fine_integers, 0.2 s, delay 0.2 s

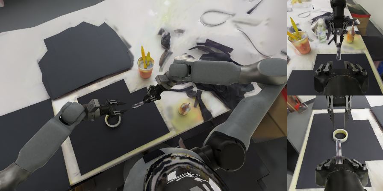R 371 -100 168, 0 62 -78, 100 -3 -2, 18. L 378 12 200, -1 -77 -64, -100 1 0, 40. Camera 99 31 1056, 33 -15 -93, -42 -91 0
37098,-9973,16836,-18578,-17984,-6321,1755,37771,1195,19968,16903,-17070,7844,3999

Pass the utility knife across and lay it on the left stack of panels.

37275,-8742,16973,-18412,-18327,-6281,0,37511,1009,20151,16890,-17060,7864,4026
